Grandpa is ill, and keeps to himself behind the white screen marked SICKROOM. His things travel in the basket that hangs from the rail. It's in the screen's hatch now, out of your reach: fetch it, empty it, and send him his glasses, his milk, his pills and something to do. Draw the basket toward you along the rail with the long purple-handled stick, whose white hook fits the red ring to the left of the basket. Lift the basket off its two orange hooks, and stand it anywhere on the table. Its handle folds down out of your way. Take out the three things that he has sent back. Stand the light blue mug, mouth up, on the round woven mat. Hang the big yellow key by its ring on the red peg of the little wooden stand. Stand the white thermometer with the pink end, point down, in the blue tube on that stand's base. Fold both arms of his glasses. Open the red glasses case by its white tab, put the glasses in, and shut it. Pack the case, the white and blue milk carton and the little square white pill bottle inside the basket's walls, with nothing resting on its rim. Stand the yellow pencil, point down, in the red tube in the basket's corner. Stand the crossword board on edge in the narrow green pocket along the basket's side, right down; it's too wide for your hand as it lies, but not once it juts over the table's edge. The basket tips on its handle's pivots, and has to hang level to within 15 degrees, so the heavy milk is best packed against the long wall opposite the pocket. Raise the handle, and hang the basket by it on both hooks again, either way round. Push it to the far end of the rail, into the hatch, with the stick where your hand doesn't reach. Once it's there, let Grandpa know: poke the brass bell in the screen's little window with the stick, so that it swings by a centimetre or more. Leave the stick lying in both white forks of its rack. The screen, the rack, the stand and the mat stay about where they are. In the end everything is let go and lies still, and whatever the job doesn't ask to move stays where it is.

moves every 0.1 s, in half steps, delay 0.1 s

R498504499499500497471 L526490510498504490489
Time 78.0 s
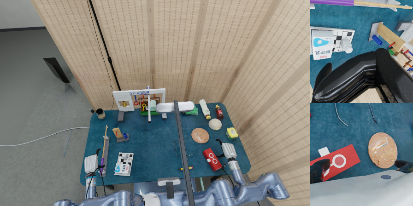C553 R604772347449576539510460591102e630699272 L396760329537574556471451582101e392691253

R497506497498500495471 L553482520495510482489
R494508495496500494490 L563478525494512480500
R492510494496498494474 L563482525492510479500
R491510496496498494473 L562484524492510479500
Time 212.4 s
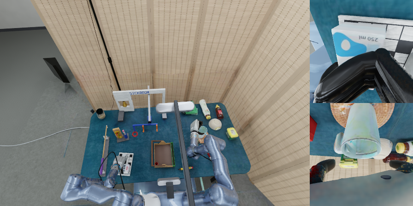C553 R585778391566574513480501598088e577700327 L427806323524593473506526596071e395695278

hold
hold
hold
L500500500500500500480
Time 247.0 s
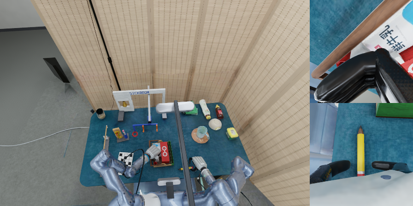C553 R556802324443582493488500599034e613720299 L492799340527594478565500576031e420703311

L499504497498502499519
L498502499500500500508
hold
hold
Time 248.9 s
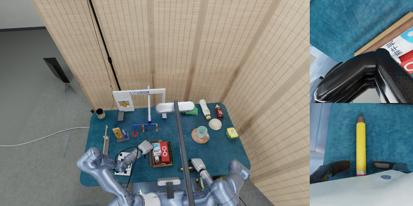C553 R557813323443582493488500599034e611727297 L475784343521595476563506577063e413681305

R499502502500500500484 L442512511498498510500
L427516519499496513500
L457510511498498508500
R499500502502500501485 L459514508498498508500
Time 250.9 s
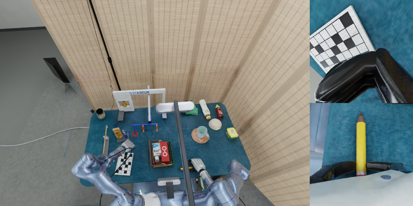C553 R557813324443582494488499599014e611727296 L435800352499596471555525580063e407685300

L488506501499498502500
L492504503
hold
hold
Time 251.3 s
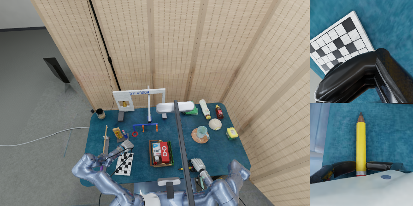C553 R557813324443582494488499599014e611727297 L433801352498596471554526580063e407686300

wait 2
R497474501500498500491
R493450501503496499491
R480442506516486494491
R466446506524478491491
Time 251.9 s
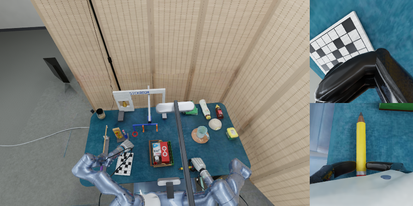C553 R556807324445583494484497599014e611725298 L433801352498596471554526580063e407686300

R458452505524476491491
R456456504524476491491
R454460505527476490491
R453462507527476490491
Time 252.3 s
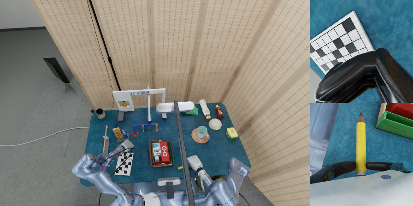C553 R547797325455589502464480591014e609725301 L433801352498596471554526580063e407686300

R452462509524476491491
R453462511524476491491
R451462510526476492491
R449462510527476490491
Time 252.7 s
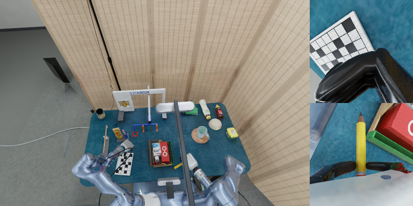C553 R539790327460591510449469580014e605726304 L433801352498596471554526580063e407686300

R450464512525476489491
R450464512525476489491
R451462510525476489491
R449462510524474491491
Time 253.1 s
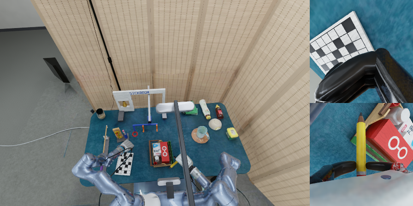C553 R530783329467592521433461563014e600724309 L433801352498596471554526580063e407686300

R449462510524474491491
R452464513527476488491
R453466511527476490491
R452470509525474489491
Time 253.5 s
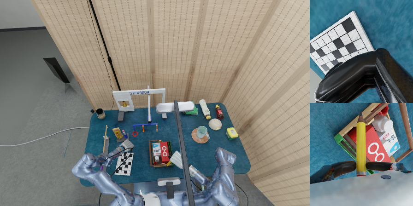C553 R519775331469589533419457540014e593719316 L433801352498596471554526580063e407686300

R455474512527474488491
R456476510527474488491
R457480511527476488491
R458482509527476490491
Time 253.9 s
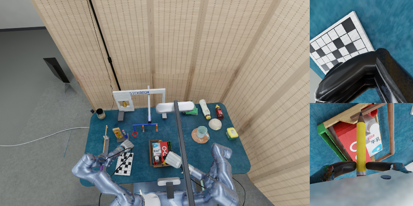C553 R512772333470585543411459519014e588714321 L433801352498596471554526580063e407686300

R460486510527474490491
R460488510527474488491
R462492507528474487491
R463496505527474488491e477476511
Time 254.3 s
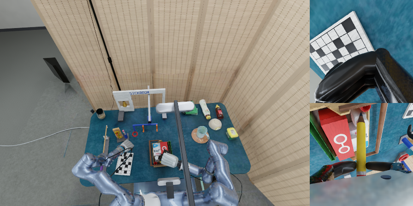C553 R503769334468578554406466492014e581709324 L433801352498596471554526580063e407686300

R465500504527474488491e479480508
R466500502527476488491
R467504496527476488491
R470512493526474488491
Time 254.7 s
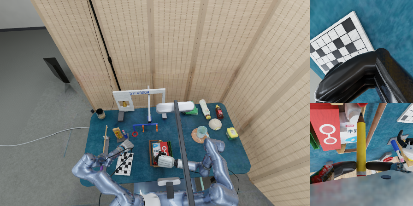C553 R497769334464571561407476473014e577705326 L433801352498596471554526580063e407686300

R475518488523476489491
R479518488522480490491
R484516488517484492491
R490508493509492495491
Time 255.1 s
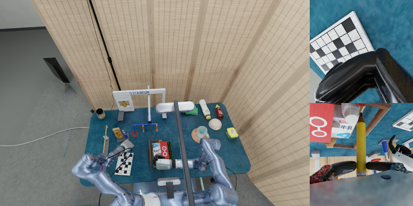C553 R492773332459563566411490455014e571704327 L433801352498596471554526580063e407686300

R492506494508492497491
R490508493509490495491
R490510493511490496491
R488510492511490496491
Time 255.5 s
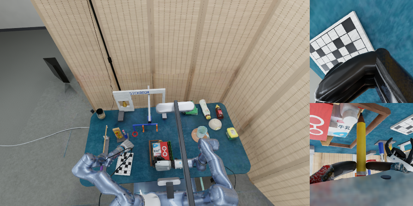C553 R491774331457560568414495450014e569704327 L433801352498596471554526580063e407686300

R489512490509490495491
R492506494508492497491
R497502497
hold
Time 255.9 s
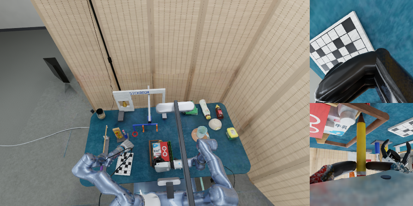C553 R489776330455557569416500446014e567705327 L433801352498596471554526580063e407686300

hold
hold
R496512498501500498491
R496524498
R498530499
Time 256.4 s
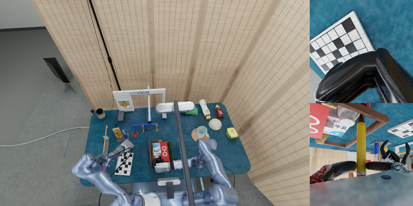C553 R489778330455557569417501445014e567706327 L433801352498596471554526580063e407686300

R502530501
R502530501
R500526500
R498520499
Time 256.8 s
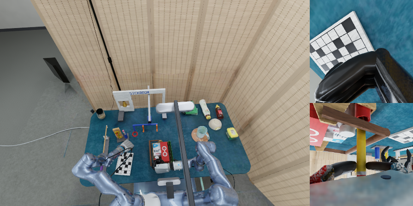C553 R489784330456557569416501445014e566711326 L433801352498596471554526580063e407686300

R500518500
R500516500
R502516501
R501514503
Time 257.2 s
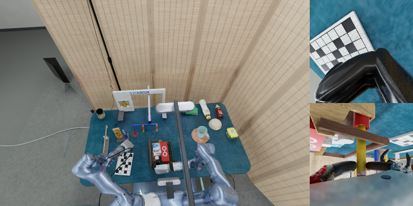C553 R489788330455557569416501445014e566715324 L433801352498596471554526580064e407686300

R501514503
R499510502
R502504501501500498514
R502500501499500497507
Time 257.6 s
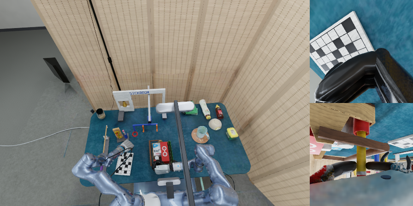C553 R489789330455557569417501445014e566717324 L433801352498596471554526580064e407686300

hold
hold
hold
hold
R499500502500502500516
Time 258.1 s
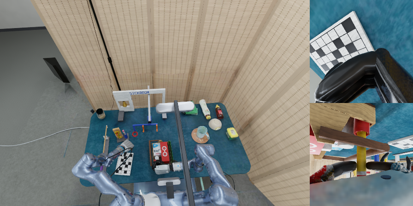C553 R489789330456558568417501445014e566716324 L433801352498596471554526580064e407686300

R499500502500502500516
R500500500499500502509
hold
hold
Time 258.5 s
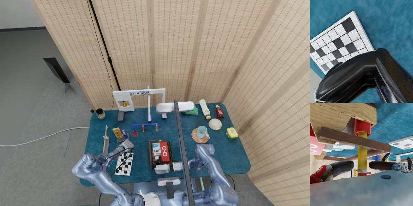C553 R489790330456558569416501446024e566716324 L433801352498596471554526580064e407686300

hold
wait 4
R511486481 L500520500
R521470464 L500538500
R541464464494506499500 L502544492
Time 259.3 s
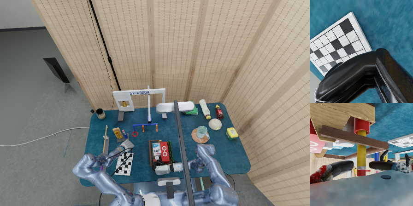C553 R490787327455557569416501445024e567715324 L433803352498596471554525580064e408688300

R555464472491510500500 L498540490
R538480485493508501500 L499524493
R542486500490512502500 L500508487502504501500
R559484510486520502500 L500500480
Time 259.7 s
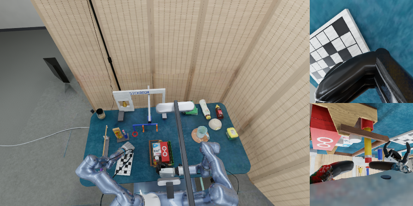C553 R500781323459560569413497451024e575711325 L434810351498596472555525580064e407694300

R561482511488520503500 L499500478499504502500
R562482509488520503500 L501498478501506503500
R567482511485522504500 L504500471503512503500
R559486510486520502500 L504500471501510503500
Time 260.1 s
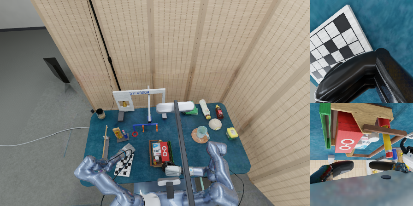C553 R513778325468566568407490465024e584710323 L435810346495596473559525577064e406694299

R559486510488520503500 L502500472500510504500
R566482510485522504500 L504500471503512503500
R559484510486520502500 L504500473503510503500
R559484510488520503500 L503500470501510503500
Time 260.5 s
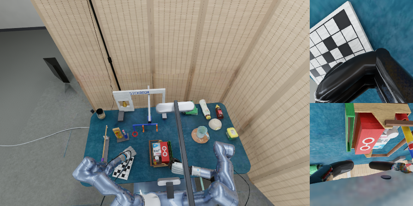C553 R523775327475571565403486478024e592708321 L436810341491596475564525572064e405694298

R567484511486522502500e549478479 L503500470501512503500
R559488512488520501500e544478481 L500500471503512503500
R559486512488520503500 L500500471503512503500
R566484510485522504500 L502500468503512503500
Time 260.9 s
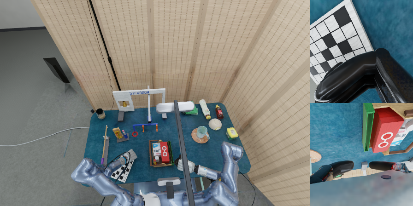C553 R535772329482577561402482494024e600704318 L437810335487597477570525567064e404693296

R559486512488520501500 L500500471503510503500
R559486510488520503500 L500500471501510503500
R567484511485522504500 L499500469503514503500
R559486512488518501500 L500500471503512503500
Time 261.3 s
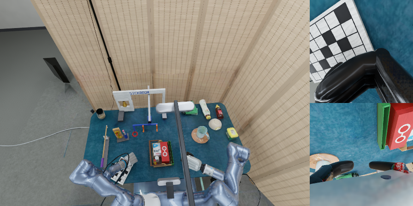C553 R548769330488583555403479510024e606699314 L438810330483597481575525562064e403693294

R558486509490518502500 L497500483
R563486507488522503500 L497498497
R561486506488520501500
R535492505494510499500
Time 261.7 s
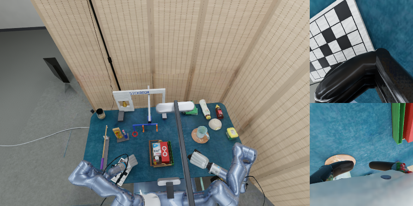C553 R559767332493587548406479525024e610694311 L438810327481597482577526559064e402693293

R530494503496508500500
R530494501493510501500
R532494502496510500500
R526494501496508500500e513484486
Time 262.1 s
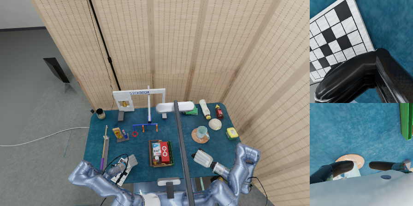C553 R566765332496590544408479533024e612690309 L438810327481597482576526559064e402693293

R522496501496508500500e510486487
R519496502498506499500
R515496500497506501500
R515496500
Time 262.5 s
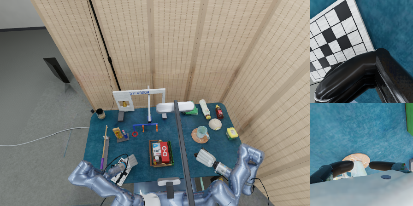C553 R570764332497591542410479537024e614688307 L438810327481597482576526559064e402693293

R517496501497504501500
R514498502498504499500
R508498502
hold
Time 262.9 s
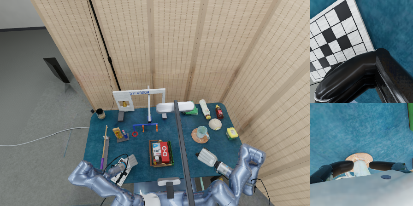C553 R572764333497591541410479539024e614687307 L438810327481597482576526559064e402693293

hold
hold
L490500511
L483500523
L471500529
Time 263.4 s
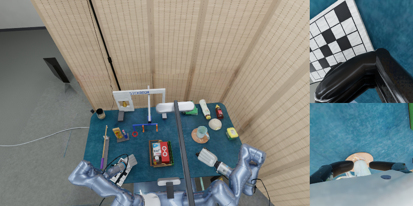C553 R572764333498591541410480540025e614687307 L437810328482597481576526559064e402693294

L469498525
L472500504502504501500
L481498489502506501500
L490500473502510501500
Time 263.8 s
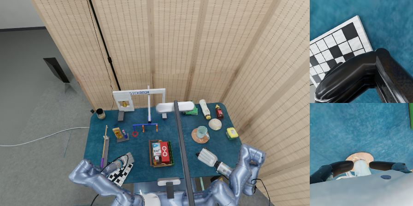C553 R572764333498591541411480540025e614687307 L431810331481597483577526558064e403693294

L494500466504512502500
L496500461504514502500
L499500460504514502500
L500500462504514502500
